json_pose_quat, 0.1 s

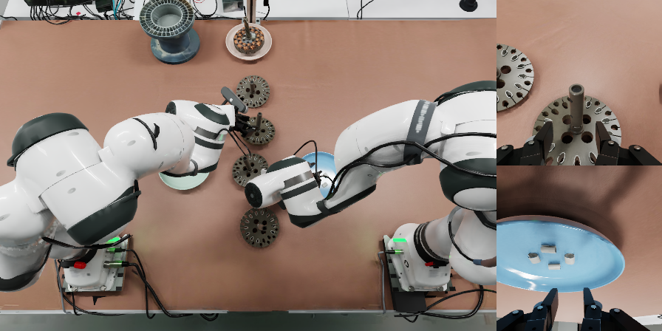R 247 -210 71, 43 -62 -65, 81 58 -2, 32. L 417 13 88, 30 -64 -71, -80 -57 17, 51. Camera -93 25 1043, 34 0 -94, 0 -100 0
{"right": {"position": [0.247, -0.210, 0.071], "rotation": [0.368, 0.411, 0.810, -0.198], "gripper": 0.032}, "left": {"position": [0.417, 0.013, 0.088], "rotation": [0.241, 0.837, -0.394, 0.295], "gripper": 0.051}}

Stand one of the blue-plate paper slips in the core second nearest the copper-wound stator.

{"right": {"position": [0.250, -0.221, 0.077], "rotation": [0.380, 0.420, 0.798, -0.204]}, "left": {"gripper": 0.050}}
